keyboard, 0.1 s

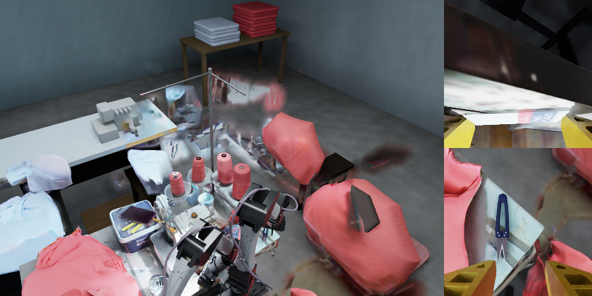R 229 1097 926, 13 84 52, 97 0 -25, 36. L -72 1214 750, -49 85 17, -37 -3 -93, 68. Camera 1226, 0 59 81, 100 0 0

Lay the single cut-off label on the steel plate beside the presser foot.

L> d1 r8 s1 x3
